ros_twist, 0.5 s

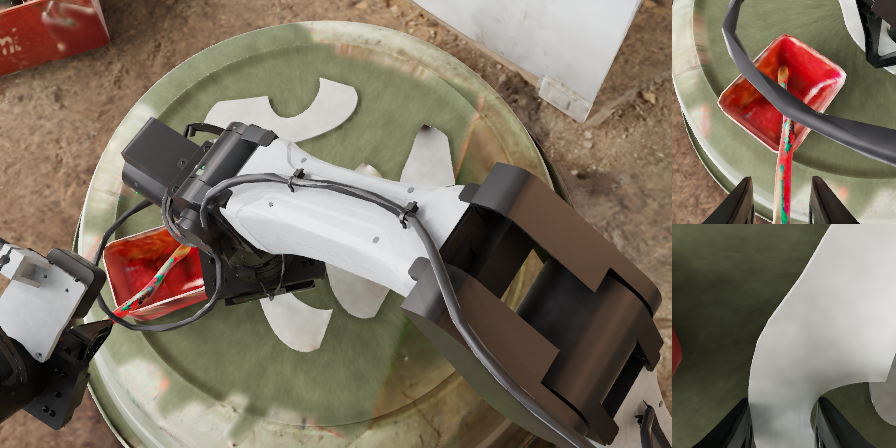R 250 63 222, 3 0 -100, 13 -99 0, 32. L 204 215 290, 55 -38 -74, -58 -82 -1, 29. Camera 1 -9 1043, 34 1 -94, -7 -100 -4

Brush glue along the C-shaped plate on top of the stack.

right_twist: {linear: {x: -0.134, y: -0.189, z: 0.038}, angular: {x: -0.03, y: 0.04, z: -0.21}}
right_gripper: {position: 0.000}
left_twist: {linear: {x: 0.000, y: 0.000, z: 0.000}, angular: {x: 0.00, y: 0.00, z: 0.00}}
left_gripper: {position: 0.028}
